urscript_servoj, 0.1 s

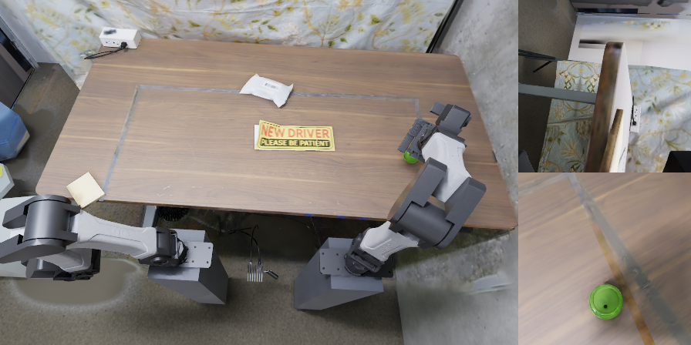R joints -31 86 55 -20 0 0, 310 -437 81, 54 -32 -78, -52 -86 0, 66. L joints 103 118 26 54 66 -56, 105 549 7, 82 52 -25, 20 15 97, 36. Camera -177 20 850, 47 1 -88, 5 -100 1
servoj([-0.5369, 1.5006, 0.9669, -0.3577, 0.0028, 0.0025]) # right
rq_move(26) # right
servoj([1.8056, 2.0598, 0.4559, 0.9408, 1.1595, -0.9689]) # left
rq_move(133) # left

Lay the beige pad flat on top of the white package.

rq_move(22) # right
servoj([1.7991, 2.0881, 0.4588, 1.0237, 1.1258, -1.0316]) # left
